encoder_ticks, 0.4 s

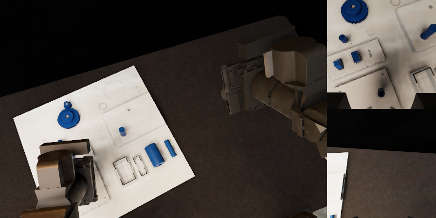R joints 1 71 70 -41 1 0, 333 -248 220, 74 0 -67, 0 -100 1, 73. L joints -18 84 53 -28 0 0, 303 151 61, 48 -16 -86, -31 -95 1, 27. Camera 162 16 756, 34 -16 -93, -40 -92 1
2056,2856,2850,1580,2058,2048,73,1843,3005,2647,1731,2050,2044,27

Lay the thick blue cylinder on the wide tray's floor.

2056,2856,2850,1580,2058,2048,73,1760,3023,2722,1676,1983,1901,50
